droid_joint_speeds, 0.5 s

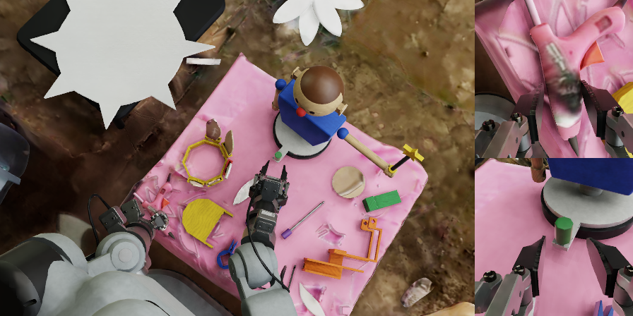R joints -57 76 -29 87 27 -12 32, 454 117 61, 79 35 -51, 40 -92 0, 41. L joints 112 -69 -21 -124 -81 -8 -54, 166 266 18, 34 14 -93, 90 -35 27, 33. Camera 158 -1 1275, 20 16 -97, 64 -77 0

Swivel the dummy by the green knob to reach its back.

[0.13, 0.13, 0.01, -0.30, 0.00, 0.12, -0.09, 0.78, 0.15, 0.01, -0.01, -0.19, 0.04, -0.04, -0.03, 0.54]
